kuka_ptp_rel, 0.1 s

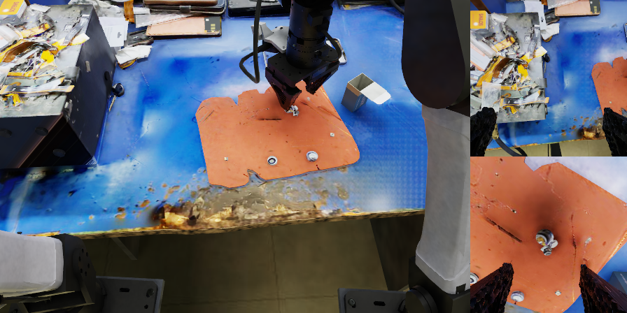R joints 23 121 94 -65 -1 -18, 359 -74 51, -3 0 -100, 64 -76 -2, 60. L joints 13 76 100 -84 7 10, 275 273 318, 49 -1 -87, 0 -100 1, 94. Camera -82 -3 545, 53 6 -85, 6 -100 -3

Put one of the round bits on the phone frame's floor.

R: PTP_REL {A1 0.02, A2 0.05, A3 -0.25, A4 0.27, A5 0.00, A6 0.02}
R: GRIP(61.2)
